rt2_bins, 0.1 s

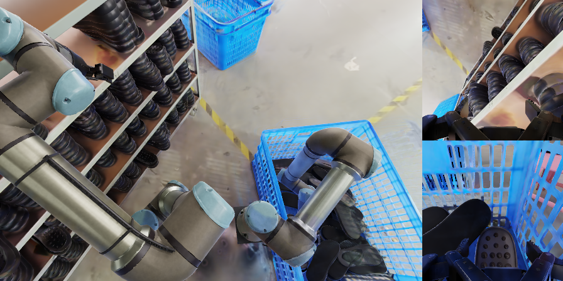R -132 -482 205, -81 8 -58, 10 99 0, 88. L 378 282 963, 48 0 -88, 0 100 0, 88. Camera -117 -40 1452, 47 -2 -88, -8 -100 -2

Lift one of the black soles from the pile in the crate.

0 129 128 128 128 127 128 0 128 128 128 128 128 128 0
